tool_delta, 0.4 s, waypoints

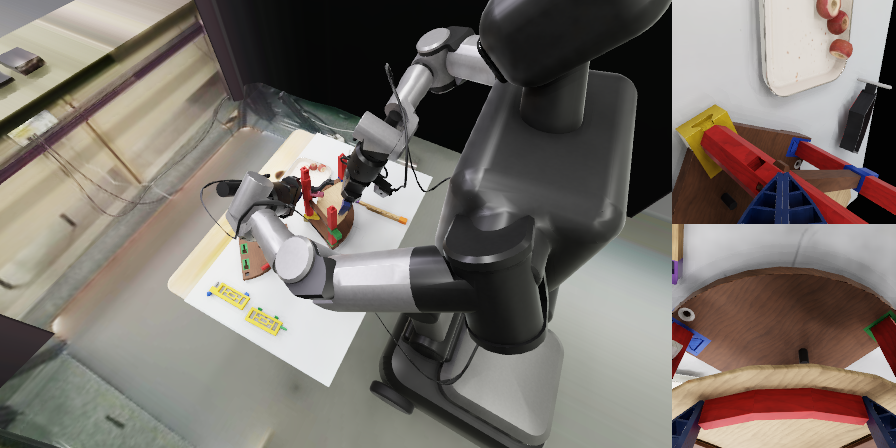R 16 782 555, -28 96 5, -17 0 -99, 91. L -112 774 566, 31 73 61, 30 -68 67, 0. Camera 910, 0 86 51, 100 0 0

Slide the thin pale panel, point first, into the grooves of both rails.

R493500503500500500459 L500500500
